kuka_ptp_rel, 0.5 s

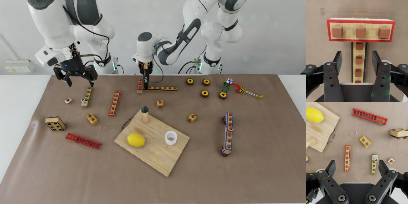R joints 3 -1 4 -95 -1 93 9, 549 -337 340, 0 -1 -100, -2 -100 1, 87. L joints -24 14 -40 -123 12 133 23, 286 -77 52, 0 0 -100, -100 3 0, 53. Camera 1043 -50 897, -59 1 -81, 1 100 1

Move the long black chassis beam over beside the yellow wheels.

L: PTP_REL {A1 0.24, A2 0.55, A3 -0.12, A4 -0.20, A5 0.76, A6 0.55, A7 -0.47}
L: GRIP(53.8)
